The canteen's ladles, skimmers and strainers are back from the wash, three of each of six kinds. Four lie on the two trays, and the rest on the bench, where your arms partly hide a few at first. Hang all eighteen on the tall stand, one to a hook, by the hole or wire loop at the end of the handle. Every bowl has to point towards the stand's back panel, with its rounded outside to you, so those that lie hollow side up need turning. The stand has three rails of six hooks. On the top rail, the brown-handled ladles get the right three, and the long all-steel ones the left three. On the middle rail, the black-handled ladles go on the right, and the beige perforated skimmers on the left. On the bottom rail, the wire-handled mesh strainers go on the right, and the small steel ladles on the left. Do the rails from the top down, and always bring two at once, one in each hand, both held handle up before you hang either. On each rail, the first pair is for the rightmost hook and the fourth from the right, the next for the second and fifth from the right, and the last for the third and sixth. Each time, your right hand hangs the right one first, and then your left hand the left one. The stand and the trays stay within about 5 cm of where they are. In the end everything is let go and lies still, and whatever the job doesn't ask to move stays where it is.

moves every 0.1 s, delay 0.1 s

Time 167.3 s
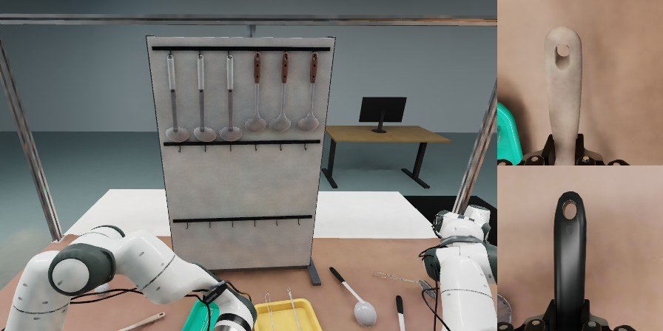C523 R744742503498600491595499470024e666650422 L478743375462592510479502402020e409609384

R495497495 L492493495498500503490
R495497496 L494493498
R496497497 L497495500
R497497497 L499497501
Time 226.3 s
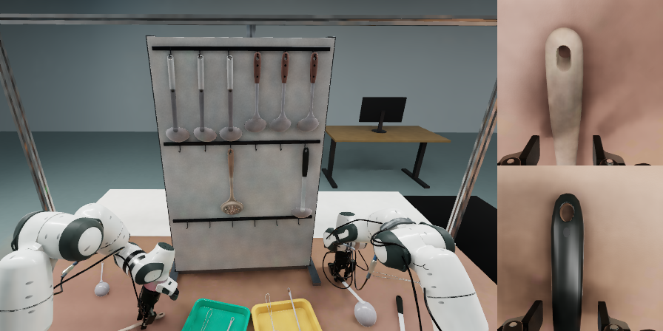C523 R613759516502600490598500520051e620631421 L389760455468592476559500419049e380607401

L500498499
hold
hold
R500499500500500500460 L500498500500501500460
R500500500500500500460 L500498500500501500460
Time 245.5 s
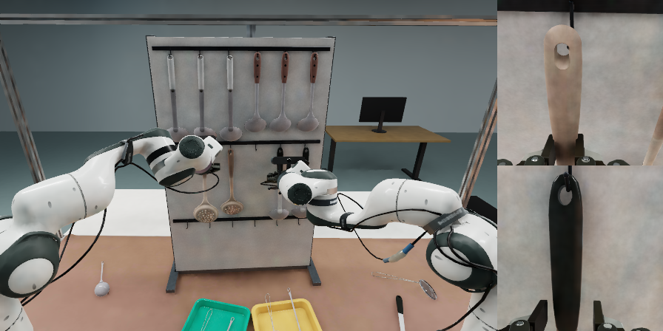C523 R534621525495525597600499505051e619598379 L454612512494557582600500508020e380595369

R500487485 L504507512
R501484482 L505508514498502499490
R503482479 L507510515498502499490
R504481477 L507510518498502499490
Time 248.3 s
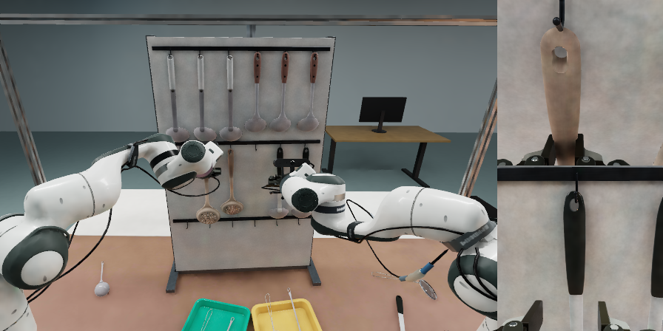C523 R534613506495524597600500505051e619594360 L455620518495559581600499506020e381596375

L499498499
R500503502 L498498499
R499503504 L498498500
R499502504 L498498500
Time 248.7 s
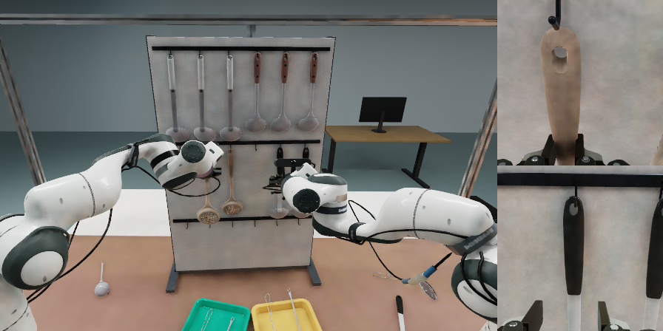C523 R535613505496524597600499505051e619593358 L456620517496559581600499506020e381596374

R498501503 L498498500
R498500503 L498498500
R497500503 L498498500
R497500502 L498498500
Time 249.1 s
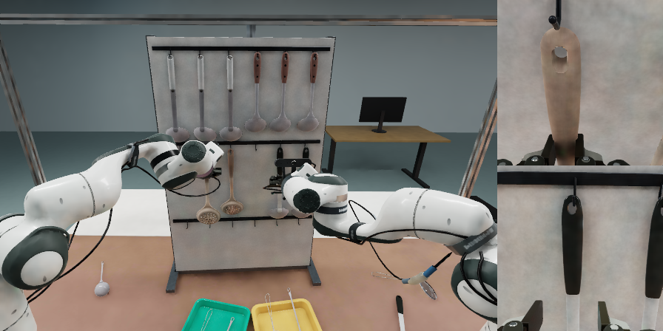C523 R535614506496524597600499505051e619593358 L456620517495559580600500506020e381596374

R497500502 L498498500
R497500502 L498498500
R497500502 L498498500
R497500502 L498498500
R497500502 L498498500
R497499502 L498498500
R498499501 L498498500
L498499500
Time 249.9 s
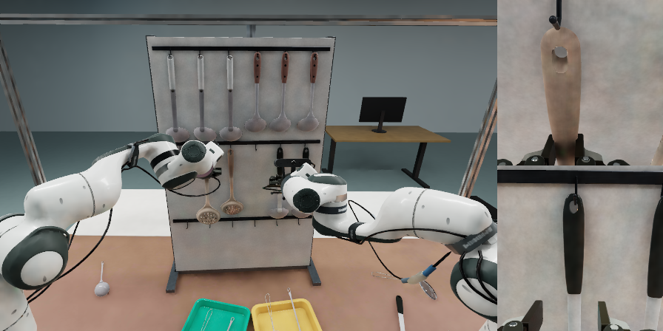C523 R534614506495524597600499505051e619593359 L455620517495559580600500506020e381596374

L499498500
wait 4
L500499496
L501499492
L501499489
L501499485
L501499481
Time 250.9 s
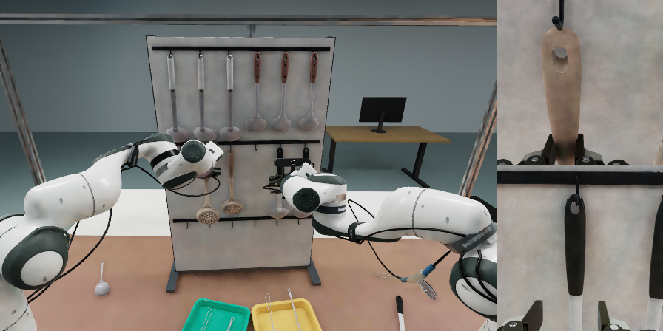C523 R534614506495524597600499505051e619593359 L455620517495559580600500507020e381596374

L502499478
L502498476
L501498475
L500496476499500499490
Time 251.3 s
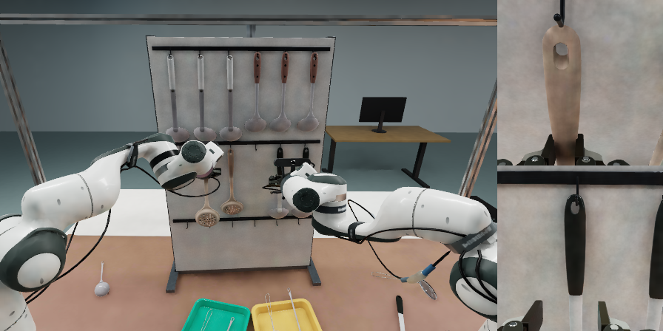C523 R534614506495524597600499505051e619593359 L455619515494559581600500507020e381595372

L499495478
L497493480498500498490
L496491482497501499490
L495489484497501499490
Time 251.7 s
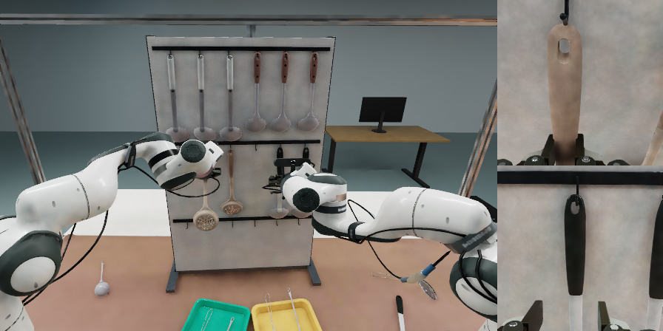C523 R534614506495524597600499505051e619593359 L455617511494560580600500508020e380595370

L494488486497501500490
L494487488497502500490
L497488489497503499490
L500496487495503499490
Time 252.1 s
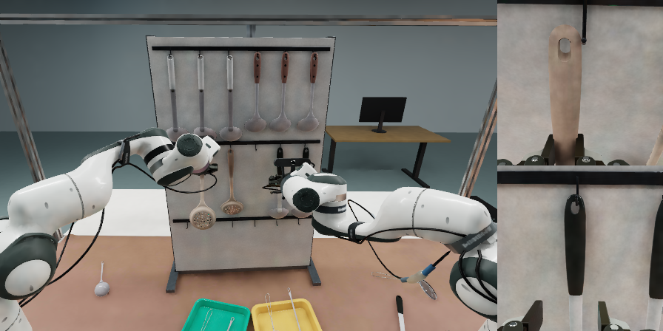C523 R534614506495524597600499505051e619593359 L452609510494558581600499508020e379594368

L500508487492502500490
L500514488491502500490
L501515489491502500490
L503517491492502500490
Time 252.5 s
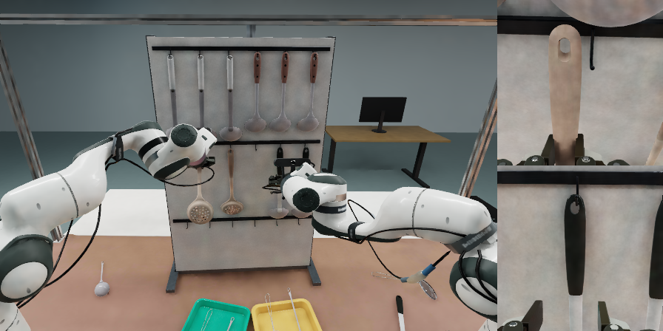C523 R534614506495524597600499505051e619593359 L450605508494560580600499508020e379594366

L504519492493502500490
L506522492493502500490
L506524493493502500490
L507524493493502500490
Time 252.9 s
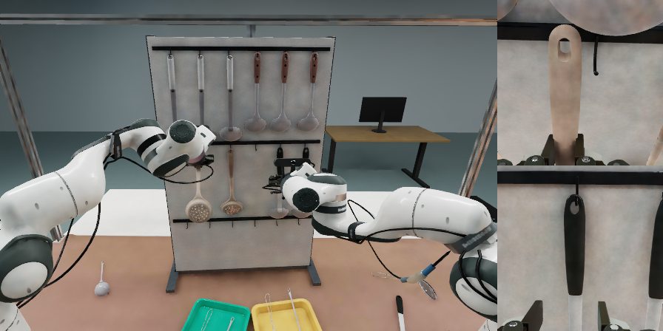C523 R534614506495524597600499505051e619593359 L450603508494560580600499508020e379594366

L507524493494503500490
L507521494495502500490
L505517496497502500490
L504510497
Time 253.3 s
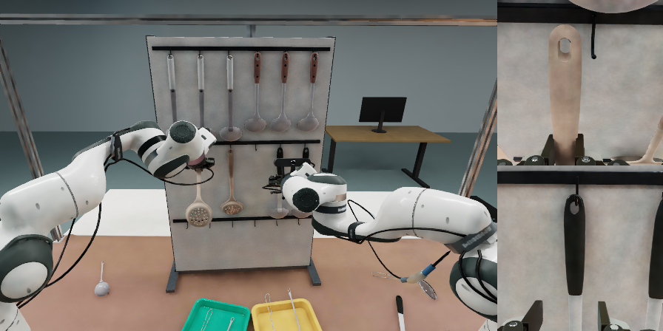C523 R534614506495524597600499505051e619593359 L451608506495564576600500507020e379594366

L502504499
hold
L500497501
L500497501
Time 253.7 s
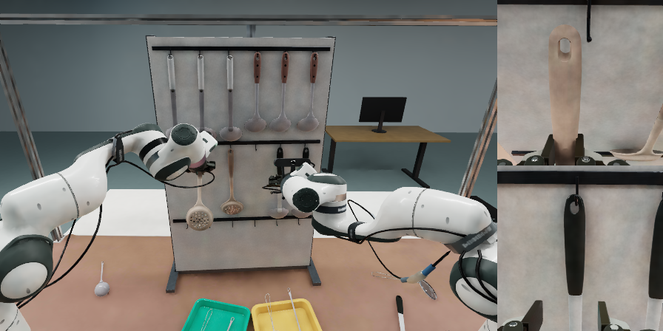C523 R534614506495524597600499505051e619593359 L452610506495565576600500506020e379594366

L499497501
L498498501
L498499500
L497499500
